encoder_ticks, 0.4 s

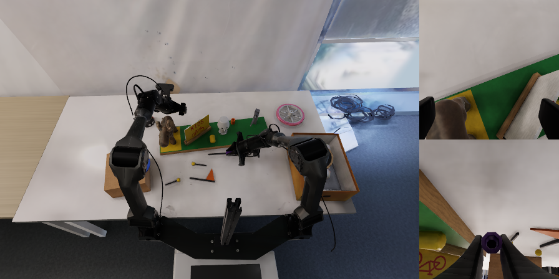R joints 21 112 -58 71 41 49, 324 -41 56, 10 68 -73, -99 -1 -15, 15. L joints -6 104 -92 -17 51 17, 468 213 209, 49 -25 -84, -28 -95 12, 96. Camera -196 46 966, 55 1 -84, 0 -100 -1
2283,3324,1392,2860,2517,2610,15,1981,3234,1004,1850,2633,2240,96

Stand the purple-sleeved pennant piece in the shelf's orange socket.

2269,3299,1236,2600,2552,2533,0,2137,3194,1068,1928,2614,2045,98
